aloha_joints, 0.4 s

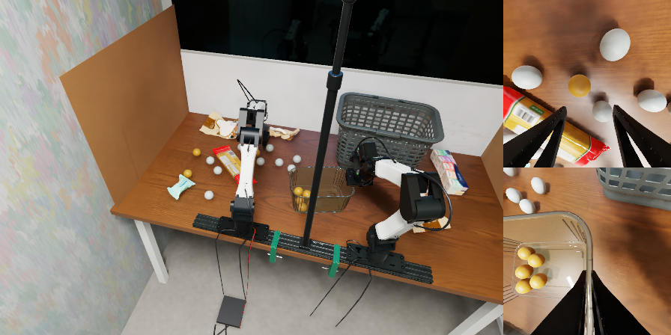R joints 20 71 41 -29 -5 7, 282 -136 122, 47 25 -85, 27 -95 -13, 7. L joints 5 132 110 -64 2 13, 464 298 75, 9 0 -100, -12 -99 -1, 60. Camera -691 41 1022, 71 18 -68, 25 -97 0
[0.094, 2.296, 1.926, -1.123, 0.027, 0.228, 0.61, 0.347, 1.231, 0.716, -0.499, -0.082, 0.121, 0.07]

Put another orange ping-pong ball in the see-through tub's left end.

[0.104, 2.307, 1.957, -1.117, 0.009, 0.238, 0.61, 0.348, 1.238, 0.718, -0.510, -0.080, 0.121, 0.00]
